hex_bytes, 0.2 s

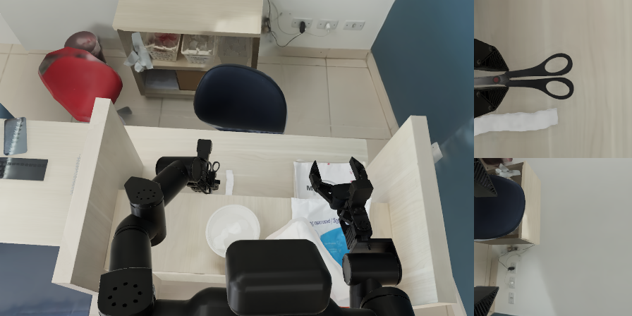R 295 1028 469, -12 24 96, 99 3 12, 103. L -71 1391 509, 11 98 18, 99 -10 -11, 20. Camera 1432, 2 91 41, 100 -2 0

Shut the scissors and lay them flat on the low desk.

8008008008008008000007FF8047FE7FA8087FE9D1
